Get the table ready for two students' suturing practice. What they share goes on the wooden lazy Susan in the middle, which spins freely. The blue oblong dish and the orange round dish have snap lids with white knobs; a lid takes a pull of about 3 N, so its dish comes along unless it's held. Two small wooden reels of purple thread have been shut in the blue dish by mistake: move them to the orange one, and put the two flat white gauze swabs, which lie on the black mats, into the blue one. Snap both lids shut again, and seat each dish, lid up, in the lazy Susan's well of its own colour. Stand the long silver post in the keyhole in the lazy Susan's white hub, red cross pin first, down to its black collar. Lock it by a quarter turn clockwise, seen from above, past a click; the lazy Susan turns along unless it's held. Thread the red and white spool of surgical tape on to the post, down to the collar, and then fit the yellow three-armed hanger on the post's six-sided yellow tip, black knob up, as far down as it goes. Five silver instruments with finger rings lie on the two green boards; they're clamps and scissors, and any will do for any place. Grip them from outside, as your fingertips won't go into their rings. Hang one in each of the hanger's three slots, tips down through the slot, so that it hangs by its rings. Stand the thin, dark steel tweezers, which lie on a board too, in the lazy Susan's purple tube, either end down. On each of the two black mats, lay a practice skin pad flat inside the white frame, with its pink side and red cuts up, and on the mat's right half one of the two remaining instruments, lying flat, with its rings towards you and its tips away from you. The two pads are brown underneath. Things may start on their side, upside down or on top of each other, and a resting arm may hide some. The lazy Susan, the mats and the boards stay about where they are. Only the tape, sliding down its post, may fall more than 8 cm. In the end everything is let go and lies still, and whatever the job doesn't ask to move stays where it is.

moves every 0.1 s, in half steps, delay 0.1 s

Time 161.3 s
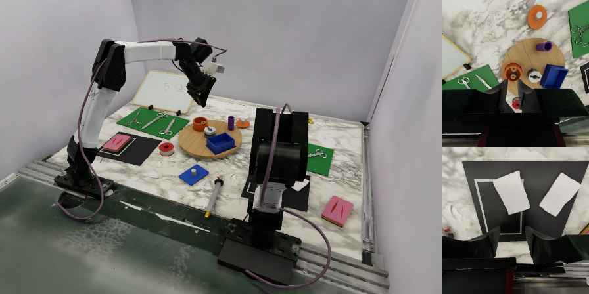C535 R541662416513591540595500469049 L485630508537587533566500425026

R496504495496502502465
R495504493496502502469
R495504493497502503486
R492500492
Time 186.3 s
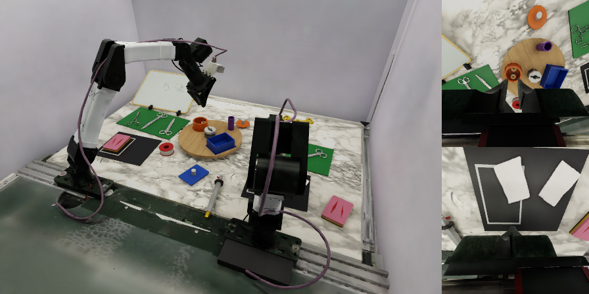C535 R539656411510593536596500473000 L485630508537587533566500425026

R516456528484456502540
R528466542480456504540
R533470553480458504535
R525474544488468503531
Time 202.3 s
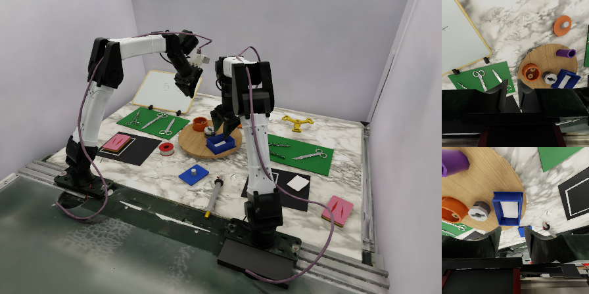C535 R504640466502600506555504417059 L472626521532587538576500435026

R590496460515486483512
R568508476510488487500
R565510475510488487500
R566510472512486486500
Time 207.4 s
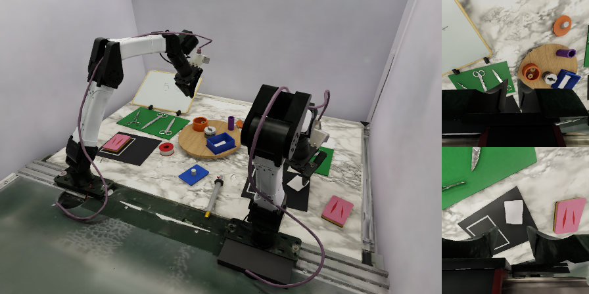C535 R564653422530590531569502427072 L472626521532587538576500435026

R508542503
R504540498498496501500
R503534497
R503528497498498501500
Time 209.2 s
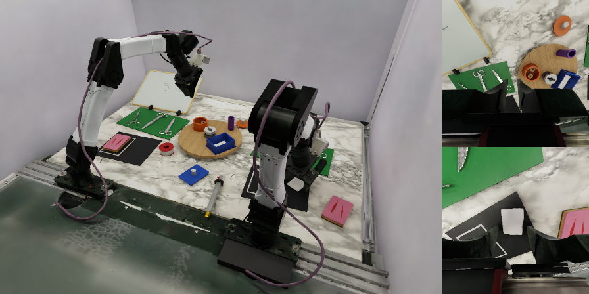C535 R566661422528591530570502429072 L472626521532587538576500435026

hold
hold
hold
R501500497498502501460
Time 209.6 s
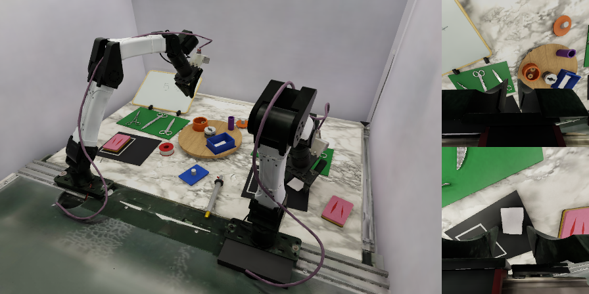C535 R566661422528591530570502429072 L472626521532587538576500435026

R501500497498502501460
R501500497498502501460
R499500498498500501460
R499500498498500501460
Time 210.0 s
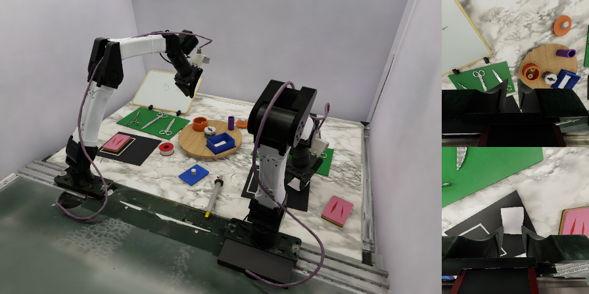C535 R566661422528591530570502429045 L472626521532587538576500435026

R499500498498500501460
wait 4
R495494487493502503490 L506494493503498497500
R487488475488504507490 L511486485507494495500
R479468470486508508490 L512484456507494495540
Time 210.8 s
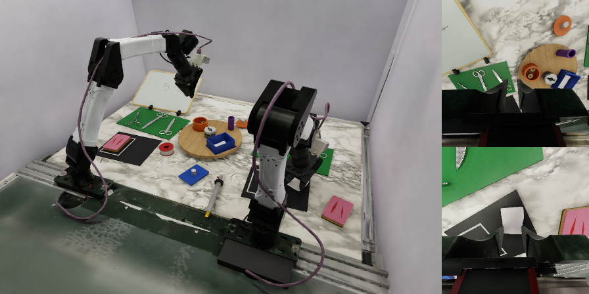C535 R565661421528592529570501429045 L472626521532587538576500436026

R475450471486512508490 L513480427506492493540
R470434491490516506490 L514482408506494493529
R467426509494516507490 L513486406506494493500
R463428515494516507490 L511494411505492496500
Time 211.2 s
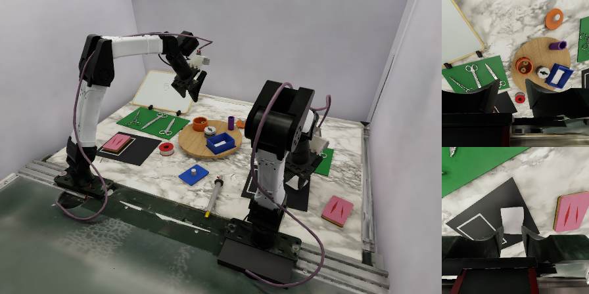C535 R562655418525594522567499426045 L473624510533586539577499436065

R471450508494514507490 L506504441504492498500
R464452513492514508490 L506514441504492498500
R455454523492514508490 L502520436502492499500
R444446538491512510490 L500524418503492501500
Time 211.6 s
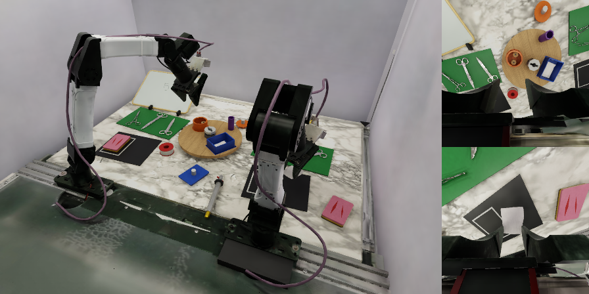C535 R557646421523596518564499424045 L474623498534585540577499436065

R456460534492512508490 L504514431502494499500
R451466529489514509490 L507512434504494498500
R446468527487514510490 L504518436504492498500
R436460540488512512490 L500530422502492499500
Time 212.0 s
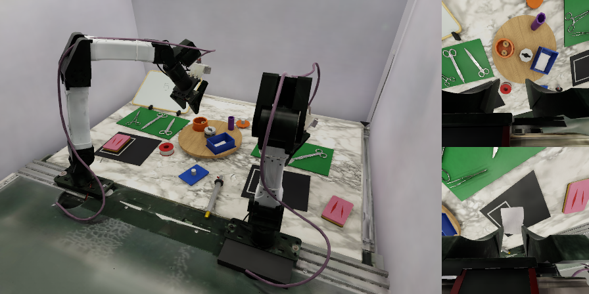C535 R549639428519597515563500422045 L475624486535585539577498436065

R448466537493510509490 L499528431502492499500
R445472534491512510490 L503526434504492498500
R438476532488512514490 L504526436504490498500
R424472542487512516490 L503534425504492498500
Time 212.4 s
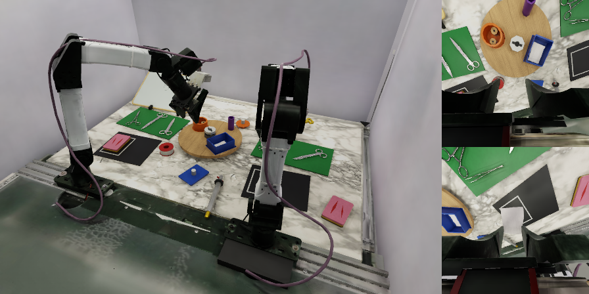C535 R542633435516598512561499421045 L476627474535585539577497436065

R433478537491510515490 L501532435502494499500
R432482535490512517490 L500534437504492498500
R429484532488512518490 L501534439504492498500
R419484545486512519490 L502540428504492498500
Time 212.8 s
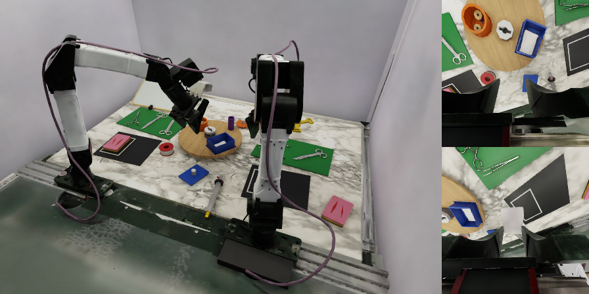C535 R533630442512599509559500420045 L477631463536585538576497436065

R427490537488510518490 L502536436504494498500
R426494535488510518490 L500542442503494501500
R426498535487510516490 L496548443503494503500
R420498546488510518490 L495556435504496505500
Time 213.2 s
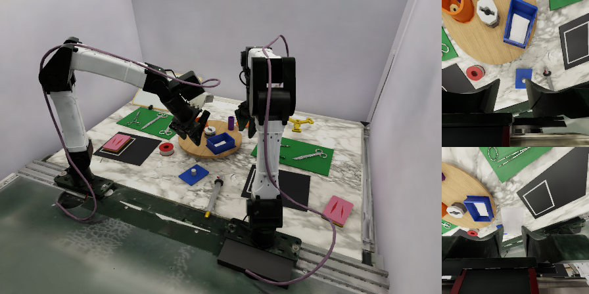C535 R523628450506600505557500418045 L479635451537585537575496435065

R427502539489508515490 L494552444504496505500
R431510537489508515490 L491552452504498505500
R434514538491508515490 L490554461505496507500
R426520550492508516490 L488560455506498508500
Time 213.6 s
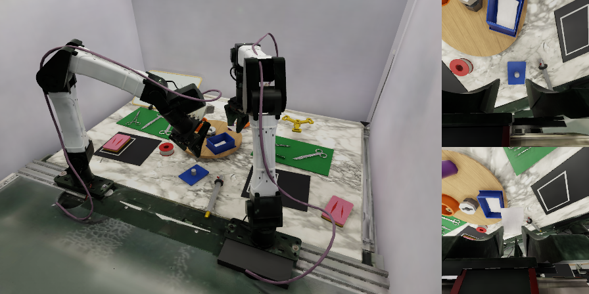C535 R514628458501600502556501417045 L479640441538585536574495433065

R433520541493506514490 L488556462505500511500
R440528534492504512490 L487554473505500511500
R452528524493504509490 L482552488505498513500
R456528525495504509490 L480548493507496512500
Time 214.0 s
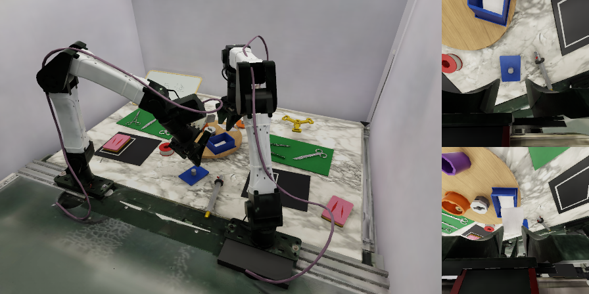C535 R506632466497600501555502417045 L480643434539586534572495431065

R460528523495504509490 L479546491507498512500
R469520513495504509490 L481542495507498512500
R475520508497502508490 L481538501506498510500
R481520501496502506490 L483532505506496510500
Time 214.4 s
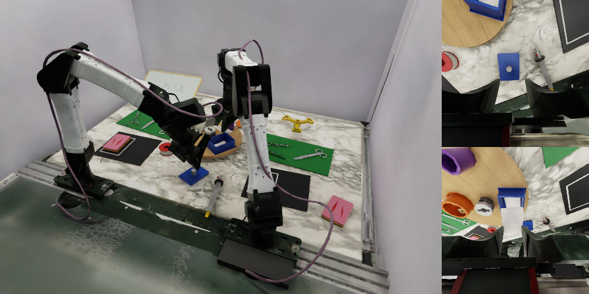C535 R502636470496600500555502416045 L479644432538586534572495431065

R481522501496502506490 L483530507506496510500
R481528501496502506490 L483528507506496510500
R481530501496502506490 L483528507506498510500
R483530496493502505490 L483528507506498510500
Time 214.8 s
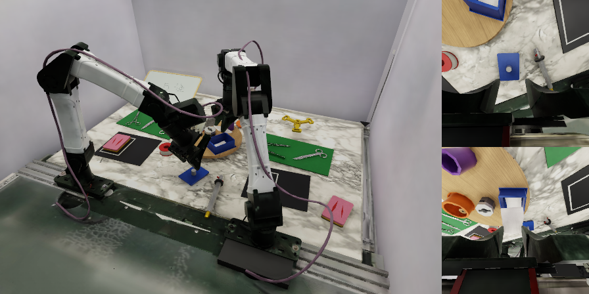C535 R502636470495600500554503416045 L479644432539586534572495431065

R484528494493502505490 L483528507506498510500
R487520495495502504490 L483528507506498510500
R491514495495502504490 L483528507506498510500
R490510498 L483528505506498510500
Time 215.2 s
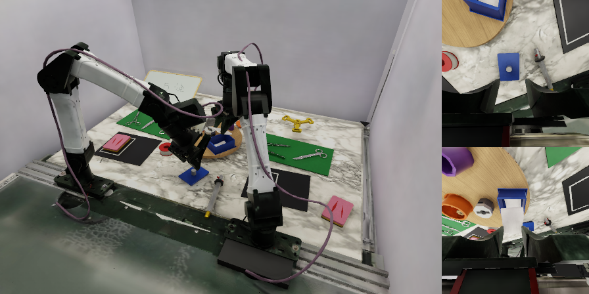C535 R502638470495600499554502416045 L479645432538586534572496431065

R490508498 L484524504504498509500
R490508498 L490512502
R490508498 L496502502
R490510498
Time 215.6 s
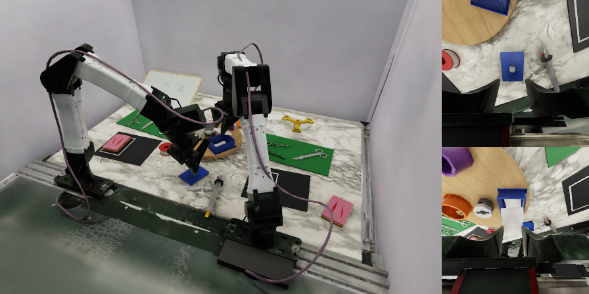C535 R502638470495600499554502416045 L477648433534587537573500431065

R490510498
R490508498
R492508497
R495508498
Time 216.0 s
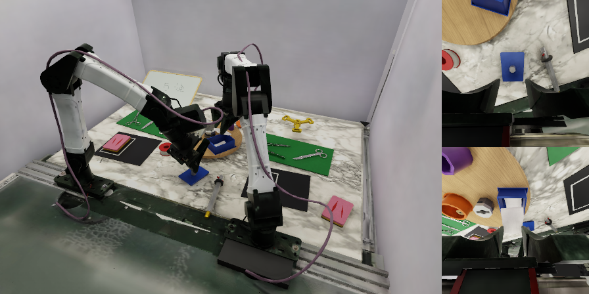C535 R501638470494600499554502416045 L477648433534586537573500431065

R496508500
R497506499
hold
hold
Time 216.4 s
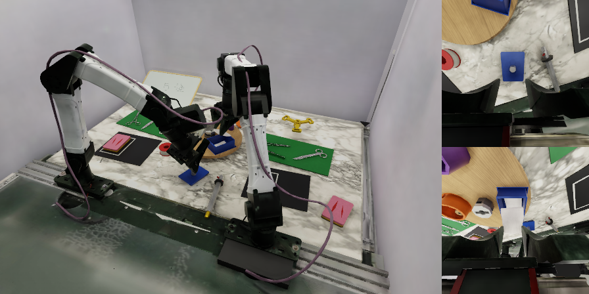C535 R500639469493600498553502415045 L477648433534587537573501432065

hold
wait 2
R497512508504500500490
R493524514508500499490
R489528515511500500490
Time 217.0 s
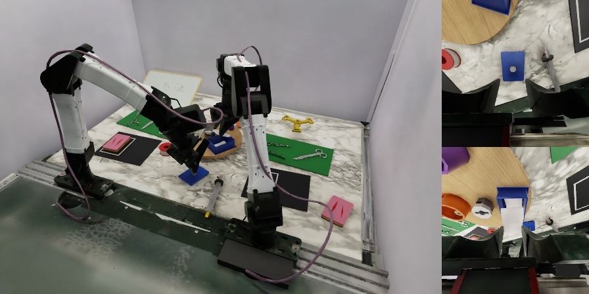C535 R500641469493600498553502415045 L477648433534587537573501432065

R492524512509500501490
R498514510506500500490
R503506507
R504502505
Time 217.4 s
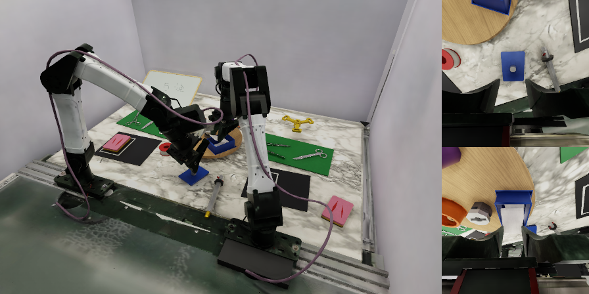C535 R499646469493600498554502416045 L477648433534587537573501432065

R506506498502500499490
R506504498499500498490
R504498500
R505494502
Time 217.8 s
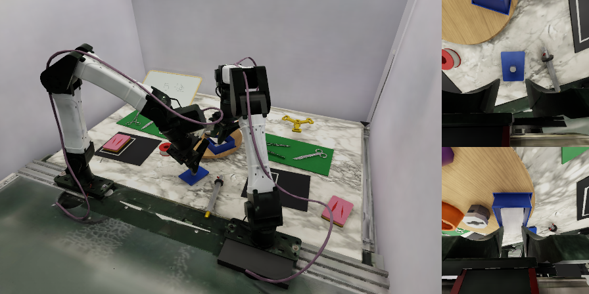C535 R499649469493600497554501416045 L477648433534587537573501432065

R507494501
R507494501
R507494501
R507494501502500499514
R507494501502500499514
R507494501502500499514
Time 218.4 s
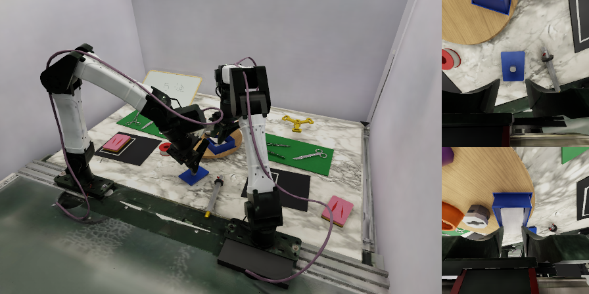C535 R499649469493600497554501416050 L477648433534587537573501432065

R507494501
R505494502
R503494501
R503494501
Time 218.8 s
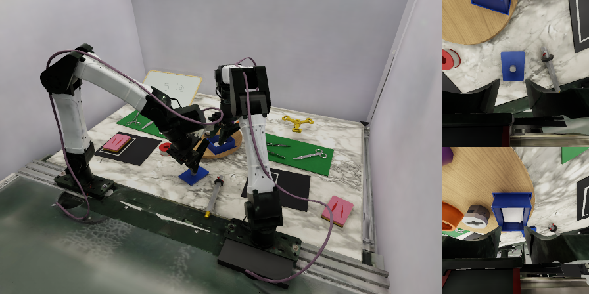C535 R499649468493600497554501416057 L477648433534587537573501431065

R503494501
R503494501
R501494502
R501494502
R501494502
R501494502
R501494502
R501494502
R501494502
R501496502
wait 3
R506490493497500499500 L510508504500500496477
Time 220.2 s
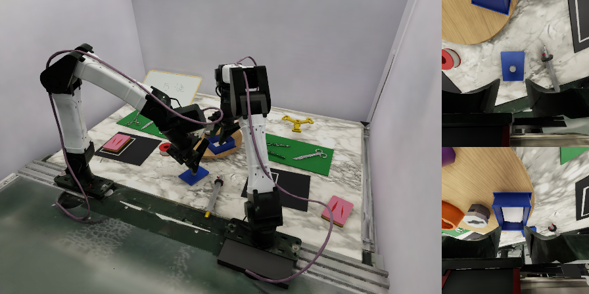C535 R499648469493600498554501416057 L477648433534587537573501431065

R512480486493500499500 L521518509500500494477
R519462488496496495500 L525534513500500494483
R527444493501492493500 L524550516
R542430491507486491500 L512566519500500506500
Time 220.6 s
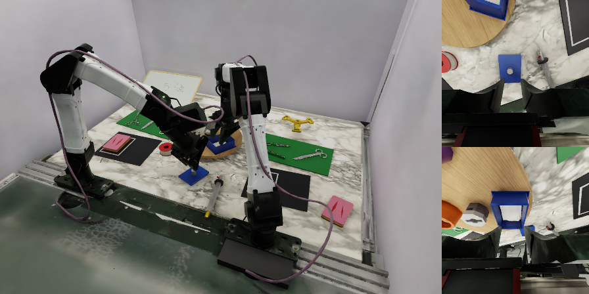C535 R500646468494600496555500417057 L480648433538585536573497432043

R550426484511482489500 L499574518500502511500
R546438481507484491500 L494564511501502513500
R542448480508486492500 L492550508501502508500
R535466479506488493500 L493540505501502508500
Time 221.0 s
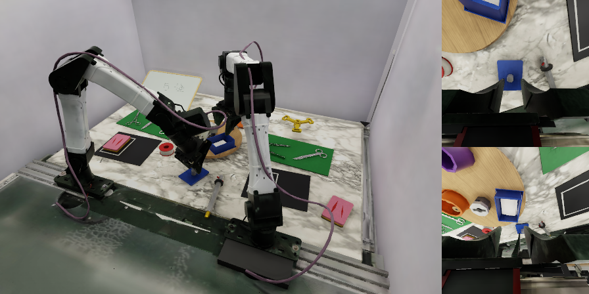C535 R505635467498600504561505421057 L482653436536586536574497433043

R531478481504490494500 L492538506501502508500
R530484483502492495500 L487540505502502510500
R525490492503496497500 L487538505502502510500
R520496492501498497500 L486534504501502508500
